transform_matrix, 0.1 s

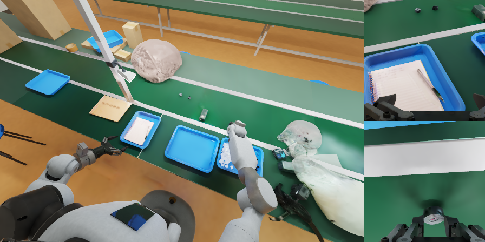R 801 -245 16, 67 -3 -74, 4 100 -1, 26. L 300 360 175, 79 -17 -58, -23 -97 -3, 102. Camera 171 -101 922, 46 23 -86, 42 -91 -2
right matrix: -0.739 0.039 0.672 0.801 0.025 0.999 -0.030 -0.245 -0.673 -0.005 -0.740 0.016; gripper: 0.026
left matrix: 0.560 -0.234 0.795 0.300 -0.159 -0.972 -0.174 0.360 0.813 -0.029 -0.582 0.175; gripper: 0.102

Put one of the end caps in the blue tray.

right matrix: -0.740 0.035 0.671 0.788 0.027 0.999 -0.022 -0.234 -0.672 0.002 -0.741 0.036; gripper: 0.000
